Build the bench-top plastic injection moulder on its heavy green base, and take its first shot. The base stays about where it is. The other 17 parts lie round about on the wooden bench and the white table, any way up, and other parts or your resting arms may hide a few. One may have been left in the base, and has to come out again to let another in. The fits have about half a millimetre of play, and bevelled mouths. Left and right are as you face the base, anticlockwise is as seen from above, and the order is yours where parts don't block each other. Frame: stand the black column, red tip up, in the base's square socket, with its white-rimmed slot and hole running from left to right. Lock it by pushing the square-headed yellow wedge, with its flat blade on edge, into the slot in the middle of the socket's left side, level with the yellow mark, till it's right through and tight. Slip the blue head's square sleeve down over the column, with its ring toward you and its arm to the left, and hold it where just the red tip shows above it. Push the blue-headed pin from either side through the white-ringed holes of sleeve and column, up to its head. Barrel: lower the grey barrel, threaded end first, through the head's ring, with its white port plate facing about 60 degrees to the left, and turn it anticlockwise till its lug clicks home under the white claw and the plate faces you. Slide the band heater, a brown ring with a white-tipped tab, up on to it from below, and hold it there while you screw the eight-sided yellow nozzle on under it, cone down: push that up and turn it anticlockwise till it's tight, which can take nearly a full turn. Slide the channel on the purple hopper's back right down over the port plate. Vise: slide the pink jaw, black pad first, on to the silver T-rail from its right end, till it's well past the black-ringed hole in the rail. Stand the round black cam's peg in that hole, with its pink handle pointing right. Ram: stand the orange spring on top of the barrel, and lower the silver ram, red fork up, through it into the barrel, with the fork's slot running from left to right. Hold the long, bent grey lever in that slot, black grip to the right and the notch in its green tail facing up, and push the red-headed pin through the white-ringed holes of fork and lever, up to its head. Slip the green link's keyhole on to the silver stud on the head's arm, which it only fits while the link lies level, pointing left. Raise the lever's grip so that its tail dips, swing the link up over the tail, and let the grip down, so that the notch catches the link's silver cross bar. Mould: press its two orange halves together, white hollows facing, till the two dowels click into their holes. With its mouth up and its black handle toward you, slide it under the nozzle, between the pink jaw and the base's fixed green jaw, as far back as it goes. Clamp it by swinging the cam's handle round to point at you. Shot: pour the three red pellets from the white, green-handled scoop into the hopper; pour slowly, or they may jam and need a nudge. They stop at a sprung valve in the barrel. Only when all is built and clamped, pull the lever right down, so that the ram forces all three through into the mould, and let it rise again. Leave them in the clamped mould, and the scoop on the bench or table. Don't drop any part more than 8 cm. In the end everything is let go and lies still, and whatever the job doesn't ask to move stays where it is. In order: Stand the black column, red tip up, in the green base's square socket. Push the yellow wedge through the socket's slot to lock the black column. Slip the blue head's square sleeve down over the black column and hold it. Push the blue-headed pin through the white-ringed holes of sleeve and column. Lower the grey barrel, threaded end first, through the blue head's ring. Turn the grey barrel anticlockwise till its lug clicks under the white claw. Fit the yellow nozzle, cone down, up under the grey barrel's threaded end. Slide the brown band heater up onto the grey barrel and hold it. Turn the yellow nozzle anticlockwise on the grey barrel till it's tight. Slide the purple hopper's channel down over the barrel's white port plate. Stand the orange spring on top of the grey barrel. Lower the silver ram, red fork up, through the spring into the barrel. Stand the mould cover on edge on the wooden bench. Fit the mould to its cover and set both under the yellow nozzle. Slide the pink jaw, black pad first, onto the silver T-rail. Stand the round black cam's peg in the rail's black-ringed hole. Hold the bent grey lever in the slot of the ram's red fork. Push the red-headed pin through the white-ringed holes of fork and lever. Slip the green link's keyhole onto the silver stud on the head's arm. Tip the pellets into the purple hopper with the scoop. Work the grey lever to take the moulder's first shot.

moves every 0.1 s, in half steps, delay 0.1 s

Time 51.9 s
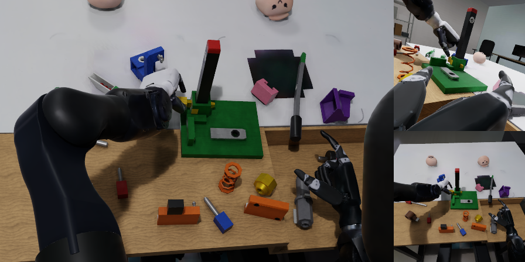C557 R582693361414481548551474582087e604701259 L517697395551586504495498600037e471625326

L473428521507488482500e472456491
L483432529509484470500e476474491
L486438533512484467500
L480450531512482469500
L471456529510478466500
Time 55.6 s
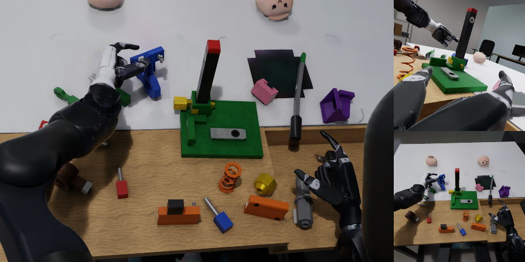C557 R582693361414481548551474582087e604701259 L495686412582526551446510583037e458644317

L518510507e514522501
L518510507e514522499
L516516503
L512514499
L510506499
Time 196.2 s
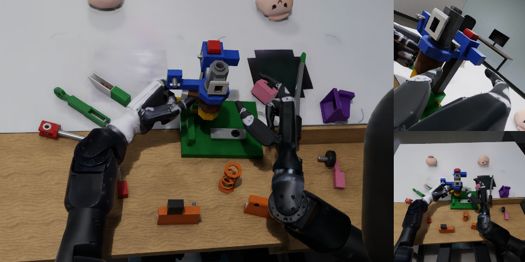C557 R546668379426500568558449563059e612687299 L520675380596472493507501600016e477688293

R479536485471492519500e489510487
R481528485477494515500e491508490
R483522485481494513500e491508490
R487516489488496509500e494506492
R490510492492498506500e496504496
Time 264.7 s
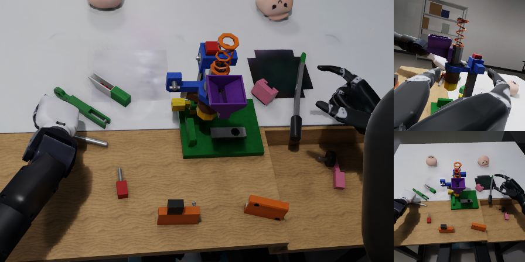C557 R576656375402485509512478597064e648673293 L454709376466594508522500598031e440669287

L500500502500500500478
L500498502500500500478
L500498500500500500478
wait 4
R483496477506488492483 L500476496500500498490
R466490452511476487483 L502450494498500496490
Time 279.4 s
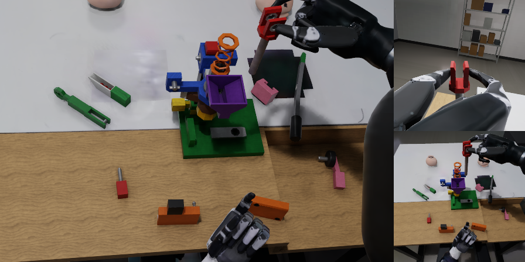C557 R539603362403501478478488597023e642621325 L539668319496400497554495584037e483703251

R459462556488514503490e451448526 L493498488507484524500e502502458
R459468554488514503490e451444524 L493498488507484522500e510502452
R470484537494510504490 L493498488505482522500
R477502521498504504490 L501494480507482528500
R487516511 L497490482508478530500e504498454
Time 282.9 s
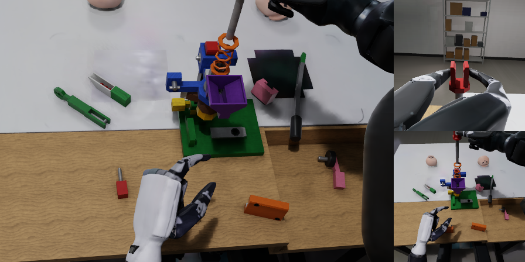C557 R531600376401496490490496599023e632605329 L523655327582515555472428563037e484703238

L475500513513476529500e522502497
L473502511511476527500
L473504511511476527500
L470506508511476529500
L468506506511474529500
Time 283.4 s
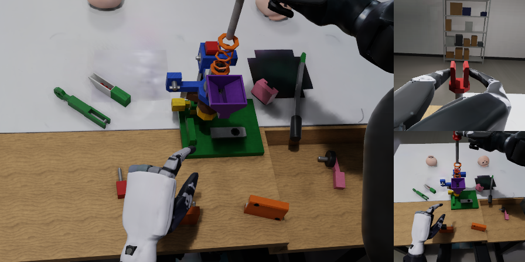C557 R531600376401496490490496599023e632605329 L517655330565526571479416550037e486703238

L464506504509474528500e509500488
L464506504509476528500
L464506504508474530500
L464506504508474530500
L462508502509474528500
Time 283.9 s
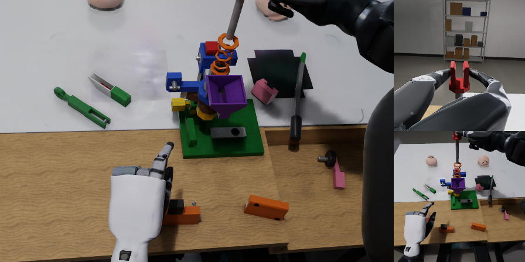C557 R531600376401496490490496599023e632605329 L508655332539532586492408538037e486703236

L462510502507476528500
L462510500506476530500
L460508500506474530500
L460508500506474530500
L458508500504474530500
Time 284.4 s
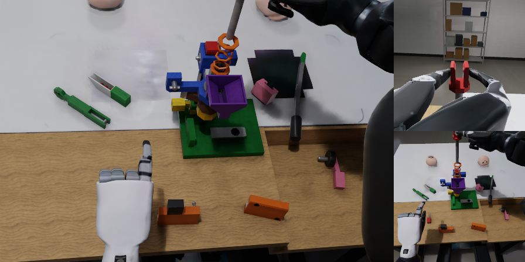C557 R531600376401496490490496599023e632605329 L498655332507531595510405530037e486703234

L456508500504474530500
L456508500504474530500
L456508500504472530500
L456506500504472530500
L454506498504474530500
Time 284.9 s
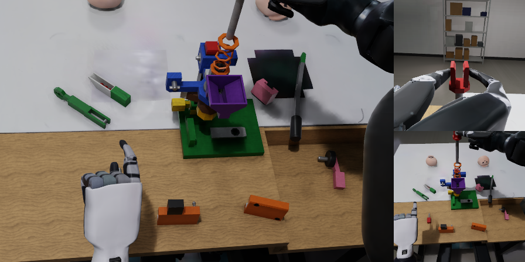C557 R531600376401496490490496599023e632605329 L488656332478524595529409530037e485703233

L454506498504474530500
L454506498502472532500e510500499
L454506498502472530500e516502501
L458504498503476526500
L468506500501480522500
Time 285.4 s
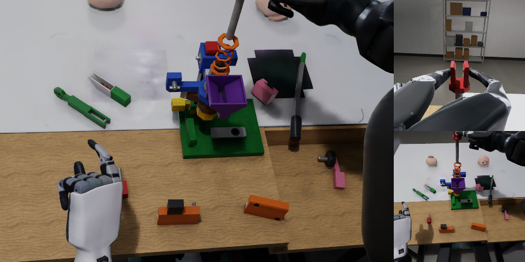C557 R531600376401496490490496599023e632605329 L476656332451510587545418535037e485703233

L472504499503482518500e516502505
L484502499501490510500e522504505
L488502501502492506500
L490500501502492508500
L486502501501490510500
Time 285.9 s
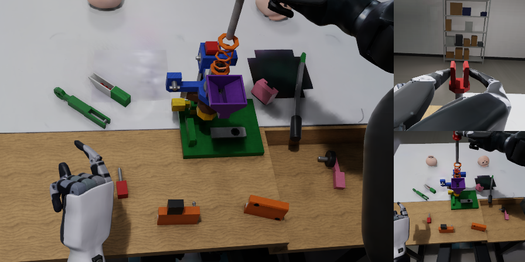C557 R531600376401496490490496599023e632605329 L471656332441502581551423539037e487703233

L484502499501490512500
L484500499501490512500e520502507
L488500499501492510500e524504509
L496502502
L502504502
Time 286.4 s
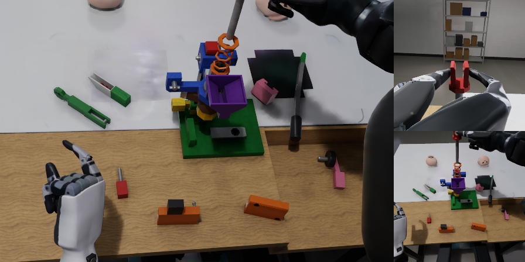C557 R531600376401496490490496599023e632605329 L467656331434495575554427542037e489703234

hold
hold
L502502502
L502504502
hold
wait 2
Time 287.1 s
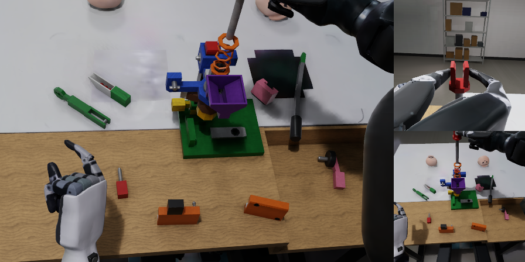C557 R531600376401496490490496599023e632605329 L468656331435495576554427542037e490703235

hold
R500508502
R502516500
R502516500
R500516500
R498516500
R498516500502500500490
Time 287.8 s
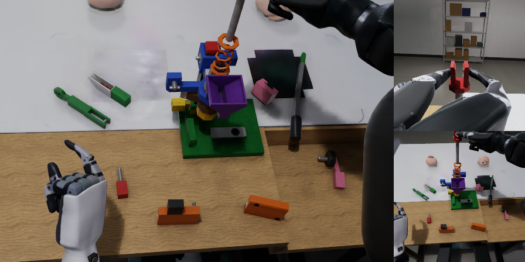C557 R531601376401495491491497600023e633606329 L468656331435495576554427542037e490703235

R498518498
R498520498
R498518498
R498512500
R498506500
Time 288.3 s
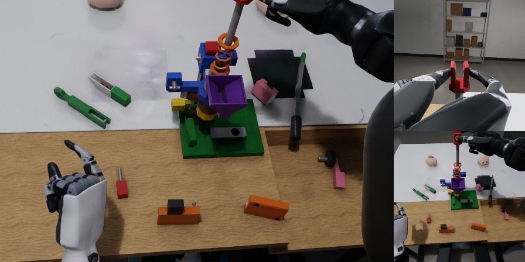C557 R531604376401495490490496599023e633608329 L468656331435495576554427542037e490703235

hold
hold
hold
hold
hold
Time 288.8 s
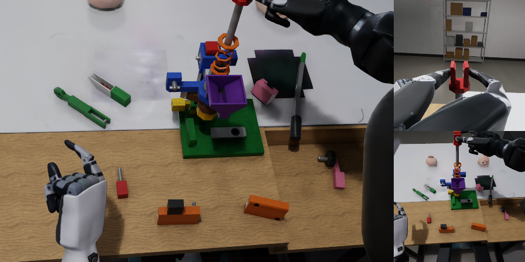C557 R531604376401495490490496599023e633608329 L468656331435495576554427542037e490703235

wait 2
R500516502
R500532502
R500530502
R500530502
R500528502
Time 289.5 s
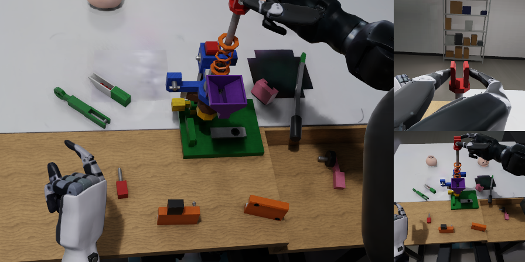C557 R531609377401496490490496599023e633611330 L468656331435495576554427542037e490703235

R500530502
R500520502
R500518502
R500514502
R500516502
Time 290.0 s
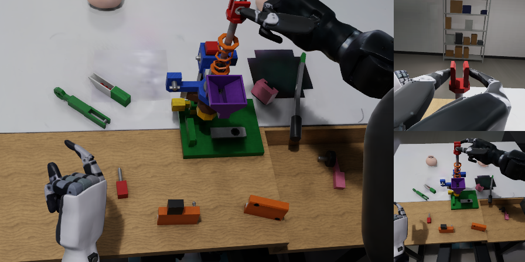C557 R531614377401496490490495599023e633614330 L468656331435495576554427542038e490703235

R500516500
R500518500
R500516500
R500510502
hold
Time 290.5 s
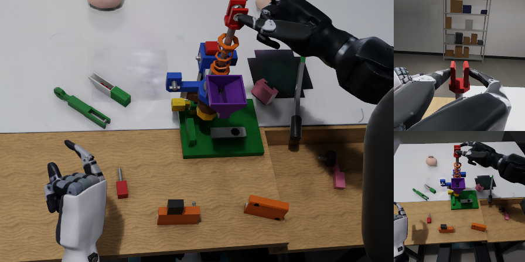C557 R531617377401496490490496599023e633616330 L468656331435495576554427542038e490703235

hold
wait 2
R502504500
R500508500
R500508500
R500508500
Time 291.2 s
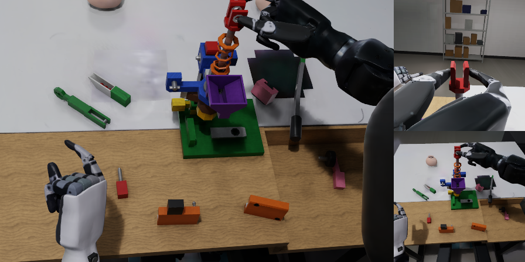C557 R531618377401496490491496599023e633617330 L468656331435495576554427542038e490703235

R500510500
R500514500
R498516500500498502490
R498518500
R500514500
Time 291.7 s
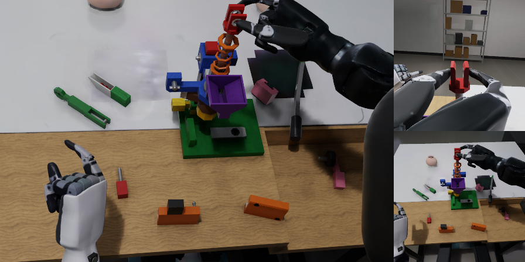C557 R531620377401495490490495599023e632619330 L468656331435495576554427542038e490703235

R500508498
hold
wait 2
R498510500
R498520500
R498522500
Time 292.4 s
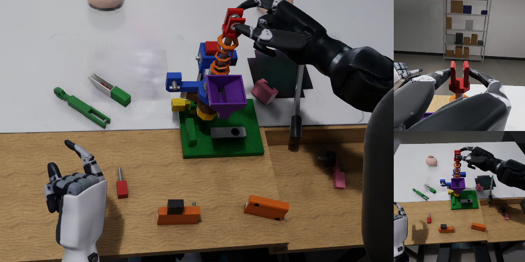C557 R531622377401495490490495599023e632620330 L468656331435495576554427542038e490703235

R498516500
R498512500
R498514500
R498518500
R500520500
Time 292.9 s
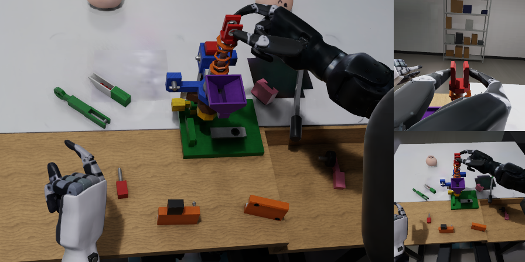C557 R531626377401495490490495599023e632623330 L468656331435495576554427542038e490703235

R498514500
R500508500e500516498
Re500514498
hold
hold
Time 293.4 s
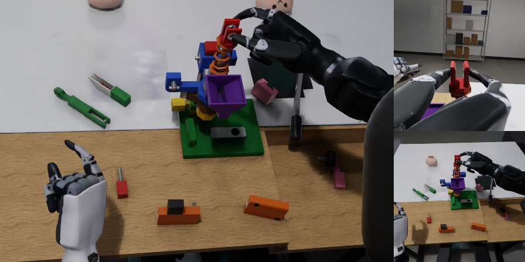C557 R531628377401494490490495599023e632625330 L468656331435495576554427542038e490703235

hold
hold
R498502500498500498530
R498502500498500498530
R500500500500500500520
R500498500500500500506
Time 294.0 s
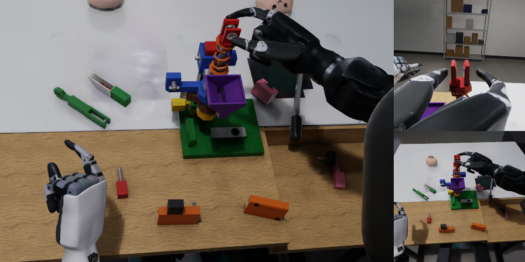C557 R530628377401495490490495599039e632625330 L468656331435495576554427542038e490703235

hold
hold
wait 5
R524492503500500500540
R548484504500500500540
R568486505502498498523
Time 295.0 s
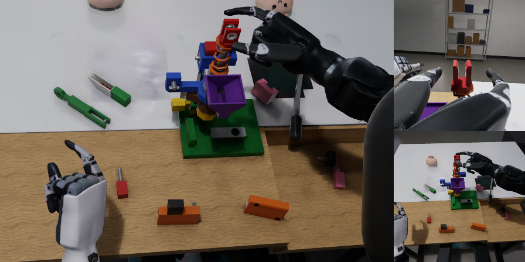C557 R532628377401495488488496599070e633625329 L468656331435495576554427542038e490703235

R576492504506496494506
R565520491513490485500
R549546480521486477500
R537560474521482475500
R533560472521480477500
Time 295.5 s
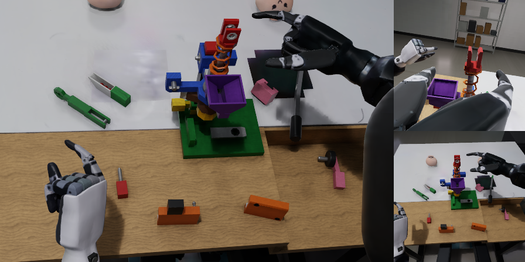C557 R544631373403508478477487596081e643622324 L468656331435495576554427542038e490703235

R532556470521480477500e521516483
R529558471521480477500e521518485
R530562469519480477500
R528564469517480475500
R524556469519478475500
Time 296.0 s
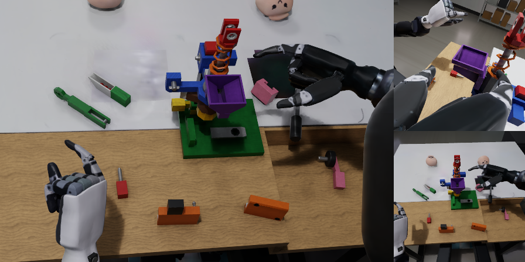C557 R549646364413533463455477586081e647624321 L468656331435495576554427542038e490703235

R522552469521478477500e508514492
R519552471521478477500e506520492
R520560469517478477500
R520562469517476475500
R516556467519476477500
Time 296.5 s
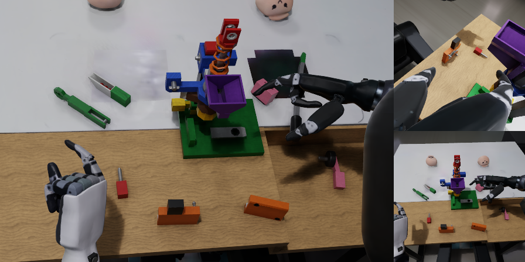C557 R555660357431558456434475570081e648626320 L468656331435495576554427542038e490703235

R514552469519476477500e498516500
R512554469517474477500e496520502
R510558468517474477500
R508560464517474477500
R506554466517474477500
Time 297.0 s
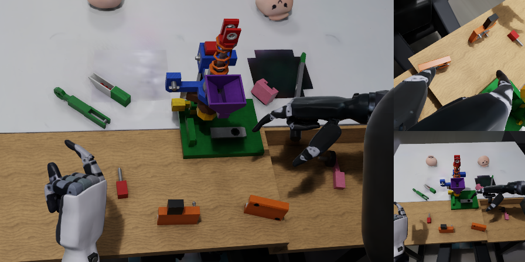C557 R559672351453576456418479553081e648628320 L468656331435495576554427542038e490703235

R506552466517472477500
R501530478511482487500e492518504
R499522482511484489500e494520502
R503534478511484487500
R505540474509482484500
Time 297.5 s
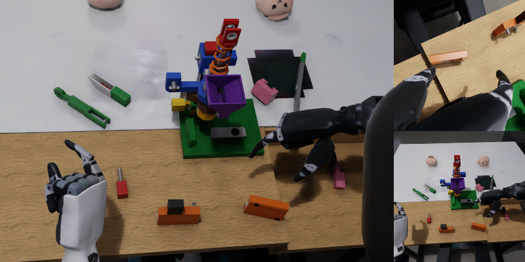C557 R561683345475589461407488534081e645630321 L468656331435495576554427542038e490703235

R503524484504488492500
R501516488504490494500
R502518490506492492500
R503520488506492490500
R501516488504490492500
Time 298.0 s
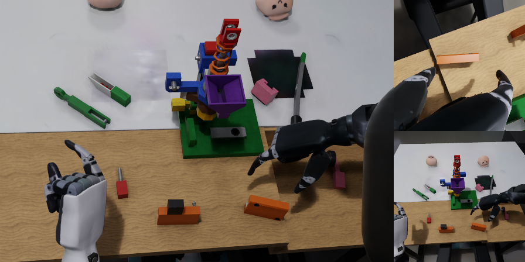C557 R562689342485592464403495525081e644631322 L468656331435495576554427542038e490703235

R502514490504492494500
R502514492504492494500
R502514492504492494500
R500512492504494494500
R498506496
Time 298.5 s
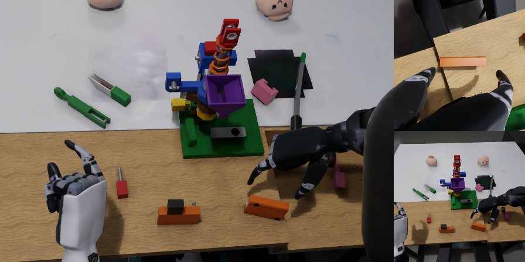C557 R563693340492594466402499520081e643632323 L468656331435495576554427542038e490703235

Re500510498
Re500510498
hold
R502506498
hold
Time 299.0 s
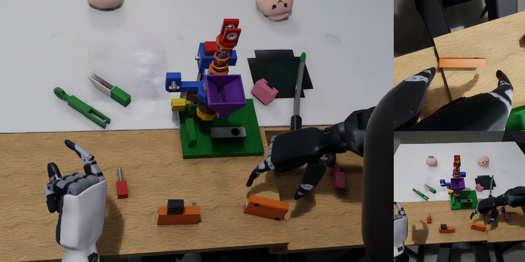C557 R562692340493594467402499519081e643633323 L468656331435495576554427542038e490703235

hold
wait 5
R500514496
R498526492
R497530488
R497524490
